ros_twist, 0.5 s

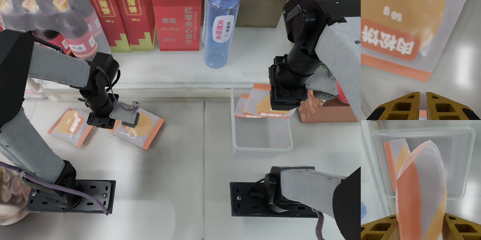R 211 -242 276, 9 0 -100, -99 5 -9, 32. L 229 199 83, -2 3 -100, -99 11 2, 4. Camera -93 -45 783, 43 4 -90, 2 -100 -3

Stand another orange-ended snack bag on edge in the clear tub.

right_twist: {linear: {x: 0.021, y: 0.002, z: -0.055}, angular: {x: 0.06, y: 0.02, z: 0.04}}
right_gripper: {position: 0.030}
left_twist: {linear: {x: 0.000, y: 0.000, z: 0.000}, angular: {x: 0.00, y: 0.00, z: 0.00}}
left_gripper: {position: 0.004}
